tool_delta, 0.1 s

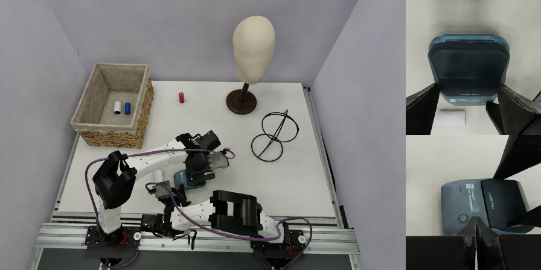R -83 934 319, 5 20 98, 90 -44 4, 0. L -33 927 365, 19 98 4, 20 0 -98, 67. Camera 991, 0 86 51, 100 0 0

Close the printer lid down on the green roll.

R472491501505489497500 L502499494500501499493
